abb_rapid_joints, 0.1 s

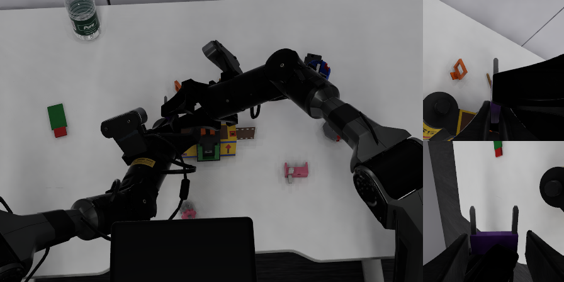R joints 28 113 -82 64 55 -8, 340 51 181, 2 84 -55, -1 -55 -84, 47. L joints -53 90 -39 -63 -35 5, 329 59 174, 86 -28 -42, -1 -84 54, 6. Camera -193 17 1144, 45 -2 -89, -5 -100 0
T_ROB_R: MoveAbsJ [28.3,113.1,-82.3,63.7,54.9,-7.7], vmax, fine, tool0;
T_ROB_R: g_MoveTo 47.3;
T_ROB_L: MoveAbsJ [-52.7,90.0,-38.8,-62.7,-34.6,4.9], vmax, fine, tool0;
T_ROB_L: g_MoveTo 6.5;

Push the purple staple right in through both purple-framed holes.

T_ROB_R: MoveAbsJ [24.6,109.6,-80.9,62.1,58.7,-7.4], vmax, fine, tool0;
T_ROB_R: g_MoveTo 46.7;
T_ROB_L: g_MoveTo 0.0;
